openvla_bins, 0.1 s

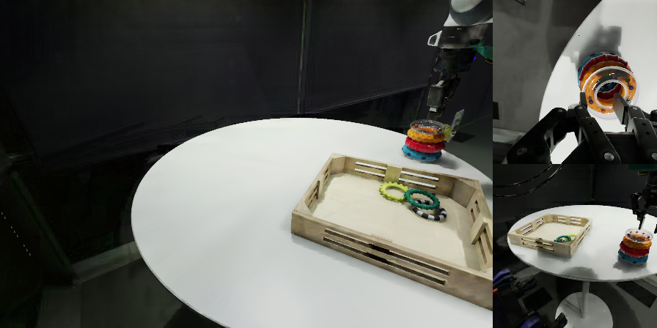R 533 -140 666, 6 88 48, -79 34 -51, 38. Camera 350, -5 -87 -48

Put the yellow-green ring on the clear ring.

119 132 120 128 128 129 92
